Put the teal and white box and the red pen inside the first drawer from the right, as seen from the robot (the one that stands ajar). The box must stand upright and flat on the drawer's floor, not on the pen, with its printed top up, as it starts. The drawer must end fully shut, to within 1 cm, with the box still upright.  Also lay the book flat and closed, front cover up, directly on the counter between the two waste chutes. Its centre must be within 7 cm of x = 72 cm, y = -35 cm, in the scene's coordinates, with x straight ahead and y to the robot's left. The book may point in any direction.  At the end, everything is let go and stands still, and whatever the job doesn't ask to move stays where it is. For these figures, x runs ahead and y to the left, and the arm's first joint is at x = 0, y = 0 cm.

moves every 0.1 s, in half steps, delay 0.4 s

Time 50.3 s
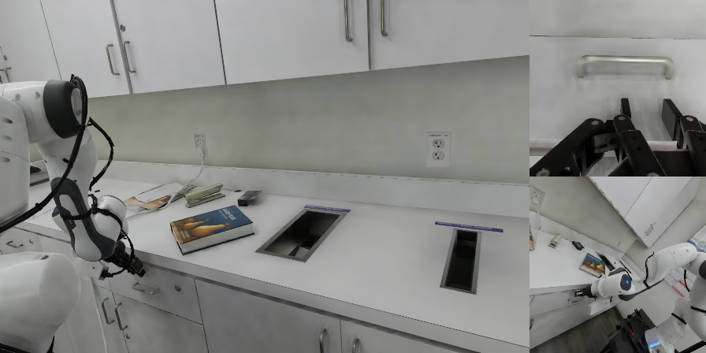C516 R383648506526587542414501552036e394507410

R507498516
R493494494500500502500
R481490473495500503500
R468472448491500506500
R457454425486500509500
R461418422484500509540
R477388426484498509540
R494366431485498505540
R506358434483498503540
R515362440481494502531
R519368449479488502522
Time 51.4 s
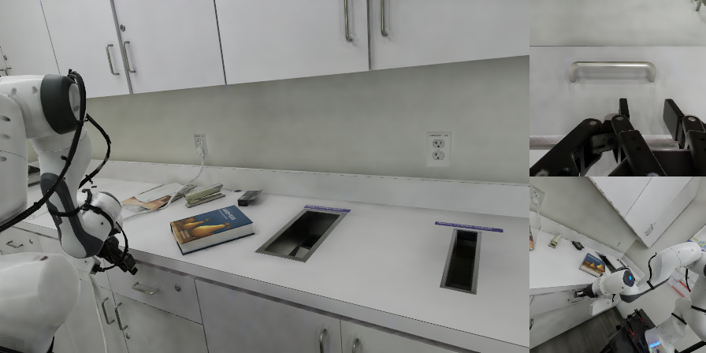C516 R377642504521590538415498552043e395503406

R534408473482478500513
R546446495482470500500
R551480511482466500500
R549502527482464500500
R545512540481464502500
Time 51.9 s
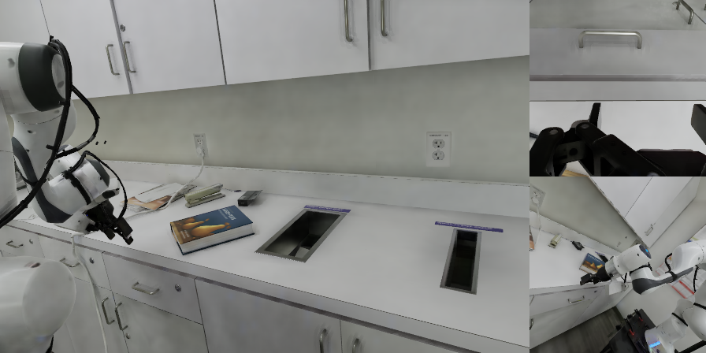C516 R378615504515593533413497549086e399492391

R537520549483464503500
R532522554483462503500
R531522558483460503500
R528522559481462504500
R528520561481462504500
